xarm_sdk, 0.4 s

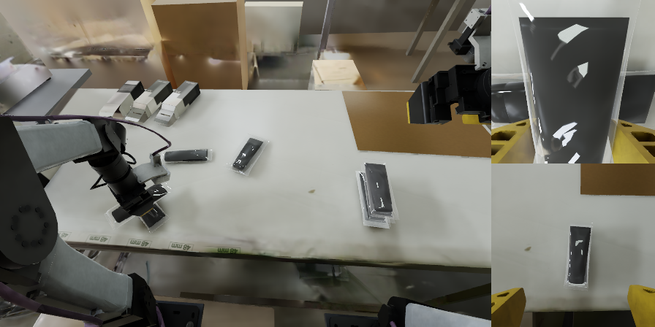R 277 -274 309, 49 1 -87, 0 -100 -1, 72. L 253 329 44, 3 5 -100, -68 -73 -6, 50. Camera -22 3 551, 63 8 -77, 7 -100 -5
right.set_servo_cartesian([277.0, -274.4, 309.4, -179.4, -29.4, -0.3])
right.set_gripper_position(644)
left.set_servo_cartesian([253.0, 329.1, 43.9, -176.7, 0.9, -43.2])
left.set_gripper_position(449)

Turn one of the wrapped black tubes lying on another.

right.set_servo_cartesian([277.1, -274.3, 309.6, -179.4, -29.4, -0.3])
right.set_gripper_position(649)
left.set_servo_cartesian([256.0, 330.7, 67.0, -177.1, -2.5, 6.1])
left.set_gripper_position(399)
